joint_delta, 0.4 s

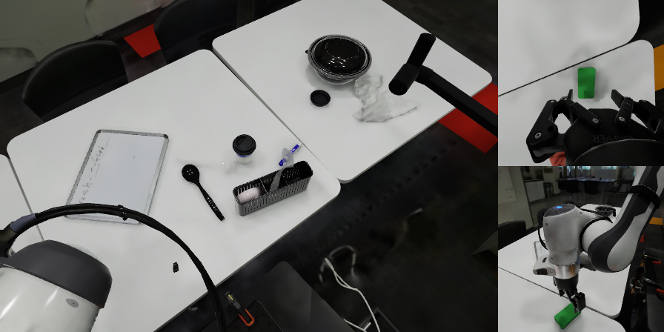R joints 23 34 10 -119 -11 151 -25, 483 322 84, -1 0 -100, -90 43 1, 87. Camera 74 -67 998, 39 -32 -86, -64 -77 0

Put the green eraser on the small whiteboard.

R500505500511491499493500
